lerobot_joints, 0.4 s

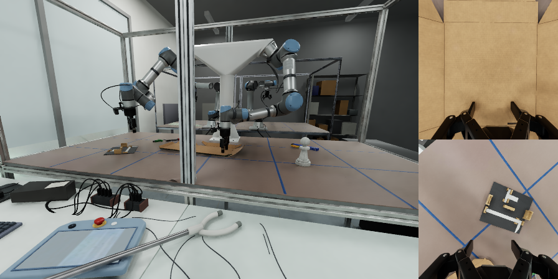R joints 70 -66 81 -97 133 63, 615 -558 150, -15 -4 -99, -66 -74 13, 88. L joints -29 -136 -76 -101 -110 29, 449 67 2, 0 0 -100, -99 15 0, 88. Camera 1688 256 341, -95 -23 -20, -24 97 0
{"right_j1.pos": 69.7, "right_j2.pos": -65.9, "right_j3.pos": 81.4, "right_j4.pos": -97.2, "right_j5.pos": 132.7, "right_j6.pos": 62.8, "right_grip.pos": 100, "left_j1.pos": -29.2, "left_j2.pos": -136.2, "left_j3.pos": -76.1, "left_j4.pos": -100.7, "left_j5.pos": -109.8, "left_j6.pos": 29.2, "left_grip.pos": 100}

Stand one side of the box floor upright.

{"right_j1.pos": 59.4, "right_j2.pos": -51.1, "right_j3.pos": 72.4, "right_j4.pos": -97.6, "right_j5.pos": 131.1, "right_j6.pos": 97.3, "right_grip.pos": 100, "left_j1.pos": -29.2, "left_j2.pos": -136.2, "left_j3.pos": -76.1, "left_j4.pos": -100.7, "left_j5.pos": -109.8, "left_j6.pos": 29.2, "left_grip.pos": 100}
